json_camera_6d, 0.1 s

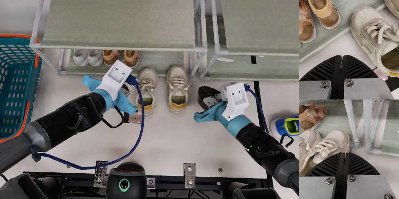R 166 -25 645, -41 -58 71, 91 -26 31, 0. L -89 -39 648, 20 -27 94, 82 57 -1, 0. Camera 846, 0 -29 -96
{"right": {"position": [0.166, -0.025, 0.645], "rotation": [-0.005, -0.773, -0.635, 0.912, -0.264, 0.314], "gripper": 0.000}, "left": {"position": [-0.089, -0.039, 0.648], "rotation": [0.533, -0.776, -0.338, 0.823, 0.568, -0.007], "gripper": 0.000}}

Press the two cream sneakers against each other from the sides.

{"right": {"position": [0.166, -0.026, 0.645], "rotation": [-0.004, -0.773, -0.635, 0.912, -0.263, 0.315], "gripper": 0.000}, "left": {"position": [-0.089, -0.038, 0.649], "rotation": [0.539, -0.771, -0.339, 0.818, 0.575, -0.008], "gripper": 0.000}}
